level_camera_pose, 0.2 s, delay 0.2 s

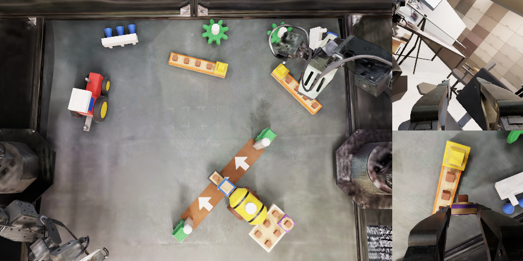R 283 796 235, 2 100 6, 50 -6 86, 31. L -194 659 -288, 65 -18 -74, -64 -66 -40, 34. Camera 861, 0 99 12, 100 1 0
R571699309502600506550494586031 L451665178565482426436434460034

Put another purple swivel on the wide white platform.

R557693304501599511543489590000 L463665186572478434443427462034
